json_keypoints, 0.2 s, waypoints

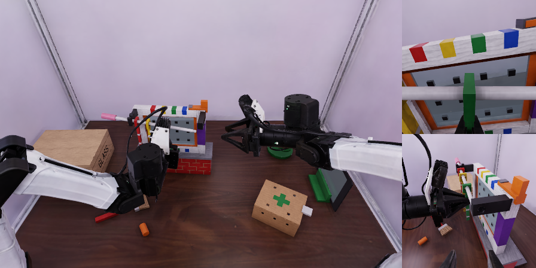R 322 -80 270, 32 93 -19, 95 -32 1, 33. L 366 99 212, 100 -8 -4, -8 -98 -16, 7. Camera -158 -20 663, 77 2 -64, 2 -100 -1
{"right": {"points": [283.2, -191.8, 292.5, 296.4, -71.8, 269.7, 346.8, -89.1, 270.1]}, "left": {"points": [246.8, 108.5, 217.1, 365.3, 86.2, 210.2, 367.5, 112.6, 214.3]}}

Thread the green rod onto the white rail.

{"right": {"points": [282.0, -192.0, 293.8, 296.3, -72.0, 270.4, 347.5, -90.4, 270.7]}, "left": {"points": [247.6, 121.2, 213.9, 365.8, 97.7, 207.4, 368.2, 122.1, 211.1]}}
